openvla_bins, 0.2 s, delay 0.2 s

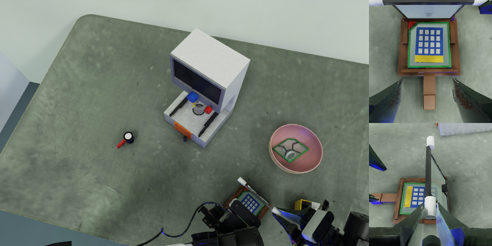R 235 227 662, -61 -24 76, 69 -62 36, 12. L 128 256 676, 35 2 94, 72 64 -28, 56. Camera 787, -1 -42 -91

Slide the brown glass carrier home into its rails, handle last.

120 139 133 128 128 128 18 121 140 133 159 156 117 92
